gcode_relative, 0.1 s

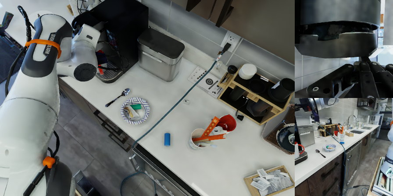R 605 475 349, 47 83 -32, -87 49 -1, 0. Camera 323 -171 944, 34 30 -89, 67 -75 0

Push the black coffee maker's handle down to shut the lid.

G91 G1 X0.4 Y-0.2 Z-0.7 A0.0 B0.0 C0.0 S0.4
